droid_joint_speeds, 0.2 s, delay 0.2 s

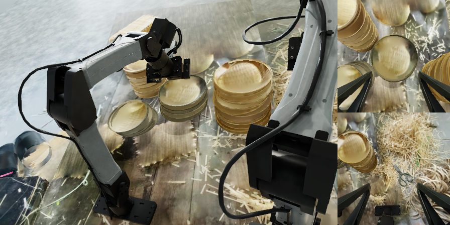R joints -13 77 99 -85 -6 -12, 271 -276 308, 48 -1 -88, 0 -100 1, 98. L joints -15 96 83 -49 -12 -21, 406 157 171, 50 9 -86, 16 -99 -1, 98. Camera -244 -216 702, 61 42 -67, 32 -91 -27

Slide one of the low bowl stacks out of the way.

[0.00, 0.00, 0.00, 0.00, 0.00, 0.00, 0.00, 0.14, 0.47, 0.34, 0.14, 0.06, 0.11, 0.00]
